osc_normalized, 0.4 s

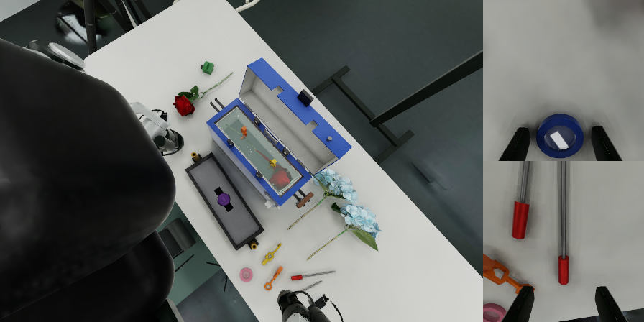R 151 -465 54, -3 0 -100, -22 -98 0, 61. L 122 251 15, 7 13 -99, 89 -46 0, 61. Camera 202 -124 894, 12 18 -98, 82 -58 0

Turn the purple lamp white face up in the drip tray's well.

[0.000, 0.000, 0.000, 0.000, 0.000, 0.000, -0.42, 0.001, 0.003, 0.111, 0.000, 0.000, 0.000, -0.41]
